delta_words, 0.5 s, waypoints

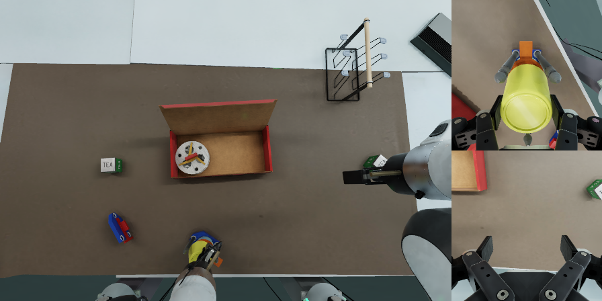R 338 529 18, 0 100 0, 100 0 7, 88. L -58 694 -218, -3 100 1, -55 -1 -83, 63. Camera 882, 2 99 15, 100 -2 0

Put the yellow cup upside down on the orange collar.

R right 0 tipaway 0 open 1 L right 2 down 22 near 2 tipnear 1 tipright 2 close 40
